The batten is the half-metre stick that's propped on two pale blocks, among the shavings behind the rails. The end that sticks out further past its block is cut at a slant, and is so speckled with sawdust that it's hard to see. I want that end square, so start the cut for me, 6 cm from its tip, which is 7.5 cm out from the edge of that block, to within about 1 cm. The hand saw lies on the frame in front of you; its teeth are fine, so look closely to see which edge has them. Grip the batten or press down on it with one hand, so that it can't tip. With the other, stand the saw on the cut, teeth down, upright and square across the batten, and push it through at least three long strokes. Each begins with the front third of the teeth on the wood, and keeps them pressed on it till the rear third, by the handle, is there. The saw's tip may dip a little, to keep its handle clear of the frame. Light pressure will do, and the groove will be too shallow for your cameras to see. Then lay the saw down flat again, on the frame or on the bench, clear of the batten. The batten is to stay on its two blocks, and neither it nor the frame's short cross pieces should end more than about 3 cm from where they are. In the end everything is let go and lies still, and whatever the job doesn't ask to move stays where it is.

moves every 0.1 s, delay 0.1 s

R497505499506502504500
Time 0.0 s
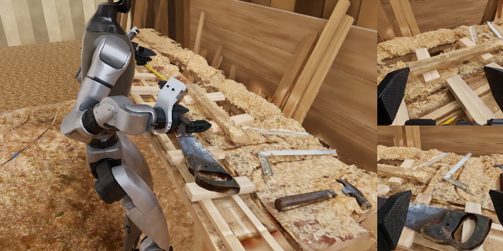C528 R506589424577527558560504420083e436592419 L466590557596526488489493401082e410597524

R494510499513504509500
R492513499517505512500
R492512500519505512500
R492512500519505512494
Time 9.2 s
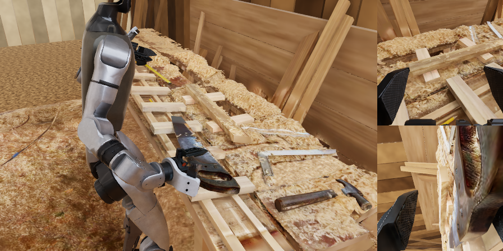C528 R511625430581517556484598494068e445596421 L466590557596526488489493401082e410597524

R509498503
R507498503
R505497502
R503497502
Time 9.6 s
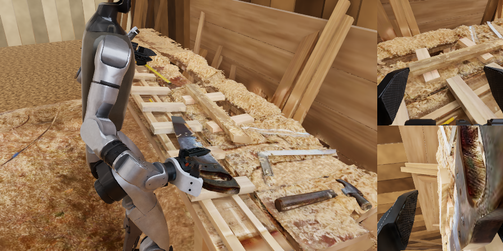C528 R513625431581517556484599494068e446597421 L466590557596526488489493401082e410597524

R503497502
R503497502
R503497502
R503497502
R503497502
R503497502
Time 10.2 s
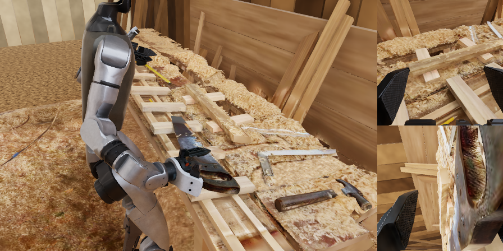C528 R513625431581517556484598494068e446597421 L466590557596526488489493401082e410597524

R502497501
R501498501
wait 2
R501498501
R501498501
hold
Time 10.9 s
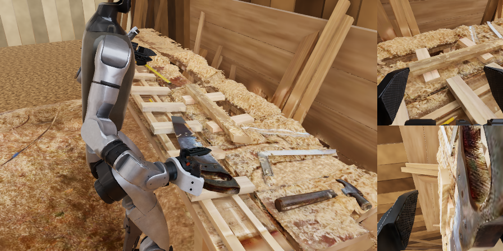C528 R513624431581516556485599494068e446597421 L466590557596526488489493401082e410597524

hold
hold
R500499500500500499483
R500500500500500499483
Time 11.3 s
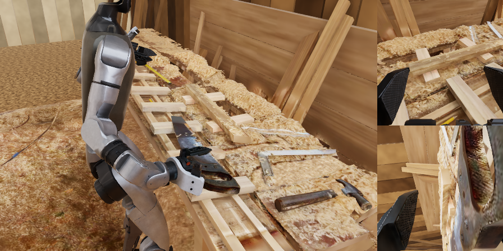C528 R513624431581516556485599494060e446597421 L466590557596526488489493401082e410597524

R500500500500500499491
hold
R500498500
R500498500
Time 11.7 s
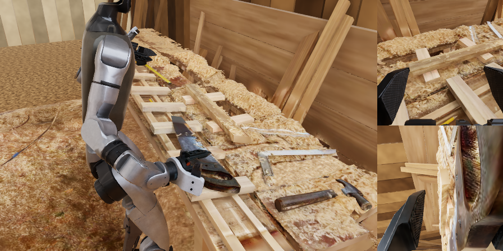C528 R513625431581516556485599494052e446597421 L466590557596526488489493401082e410597524

R500498500501500500480
R500498499501500500480
R500498499501500499489
R501497499
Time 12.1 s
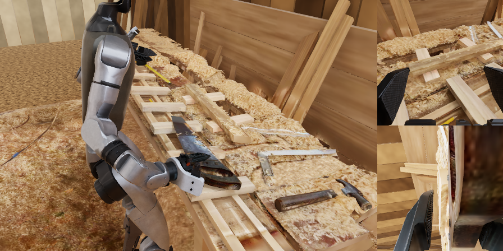C528 R513625431581517556484598494034e446597421 L466590557596526488489493401082e410597524

R501497499
R500498499
R500498499
R501498499500500499466
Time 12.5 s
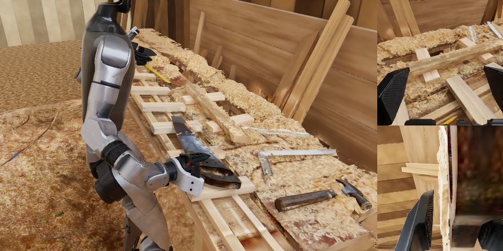C528 R513625431581516556485599495034e446597421 L466590557596526488489493401082e410597524

R501498499500500499466
R501498499500500499481
R500498500500499499484
R500498500500500499484
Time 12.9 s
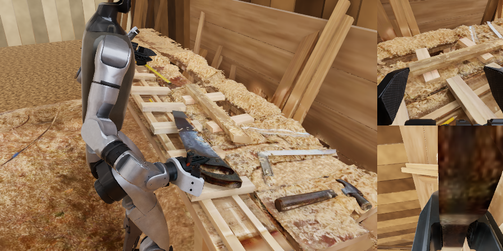C528 R513625431582516556485599494017e446597421 L466590557596526488489493401082e410597524

R500498500500500499484
R502483501
R504469502
R510456505502500494490
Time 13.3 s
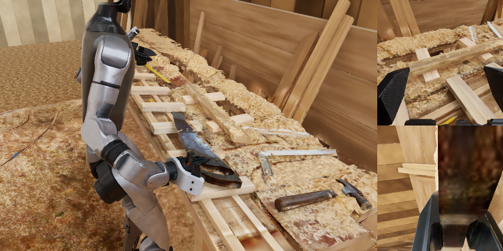C528 R513624431581519555482598492017e446597422 L466590557596526488489493401082e410597524

R515454508502499491490
R519457511502499489490
R520458513502499488490
R513471509502500491490
